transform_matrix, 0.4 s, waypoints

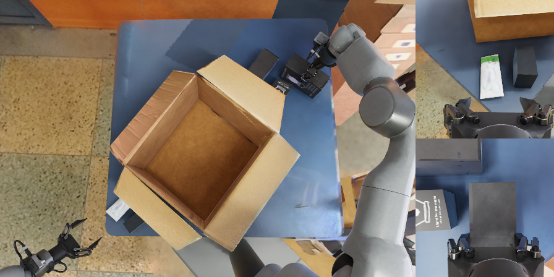R 428 -720 66, 10 2 -99, 16 -99 0, 72. L 535 302 105, 1 -65 -76, -100 -1 0, 89. Camera 357 -101 1138, 13 -12 -98, -68 -74 0
right matrix: 0.981 0.164 0.102 0.428 0.163 -0.986 0.020 -0.720 0.103 -0.003 -0.995 0.066; gripper: 0.072
left matrix: 0.007 -1.000 0.005 0.535 -0.764 -0.009 -0.646 0.302 0.646 0.001 -0.764 0.105; gripper: 0.089

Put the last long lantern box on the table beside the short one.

right matrix: 0.981 0.165 0.103 0.428 0.164 -0.986 0.020 -0.720 0.105 -0.003 -0.994 0.067; gripper: 0.089
left matrix: 0.008 -1.000 0.005 0.535 -0.764 -0.009 -0.645 0.302 0.645 0.001 -0.764 0.105
